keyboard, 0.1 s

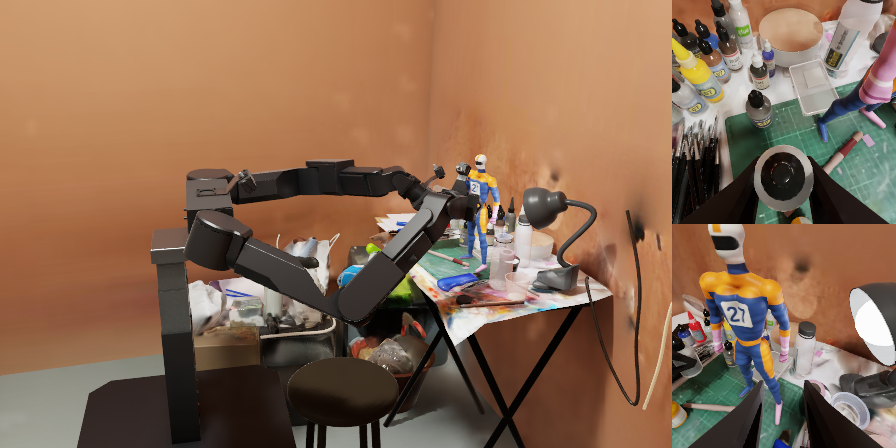R 358 553 1662, 64 23 73, 75 -1 -66, 30. L 306 652 1878, 76 65 2, 4 -1 -100, 34. Base. Camera 771, 0 34 94, 100 0 0

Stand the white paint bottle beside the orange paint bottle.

L> a3 r4 w2 i1 q2 l1 x11
